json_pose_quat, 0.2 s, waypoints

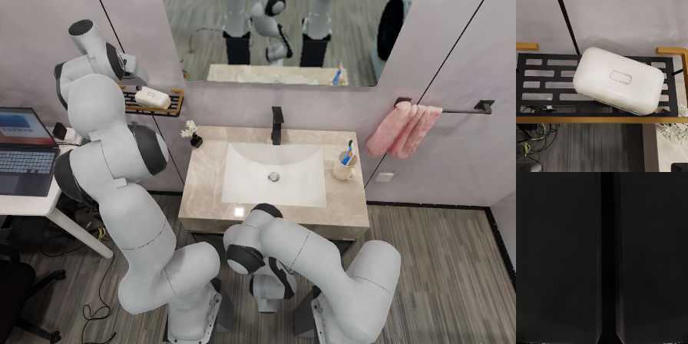R 260 -14 -195, 99 -1 -16, 1 100 0, 74. L 643 548 387, 23 0 -97, 0 -100 0, 78. Camera -148 15 1136, 52 4 -85, 6 -100 -1
{"right": {"position": [0.260, -0.014, -0.195], "rotation": [0.647, 0.005, 0.762, -0.004], "gripper": 0.074}, "left": {"position": [0.643, 0.548, 0.387], "rotation": [0.002, -0.993, -0.001, -0.117], "gripper": 0.078}}

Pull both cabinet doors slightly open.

{"right": {"position": [0.229, -0.011, -0.208], "rotation": [0.622, 0.001, 0.783, 0.000]}, "left": {"position": [0.643, 0.548, 0.386]}}
